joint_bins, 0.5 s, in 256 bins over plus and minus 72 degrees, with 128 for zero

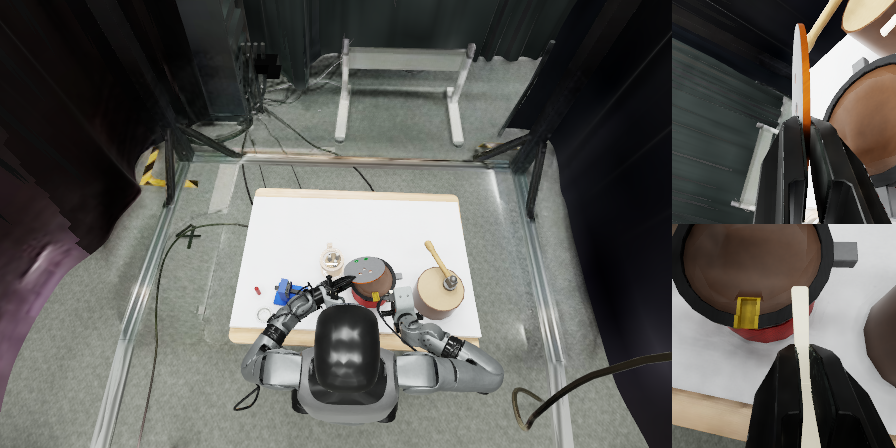R joints -5 -66 36 -47 87 23 -55, 225 -141 160, 68 14 -72, 18 -98 -3, 7. L joints -12 31 -28 -6 30 -24 -16, 279 -14 209, 50 -86 -9, -48 -19 -86, 4. Camera -124 22 1224, 50 1 -87, 2 -100 0

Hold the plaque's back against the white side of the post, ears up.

138 110 117 149 127 120 165 0 139 129 133 130 122 122 139 0
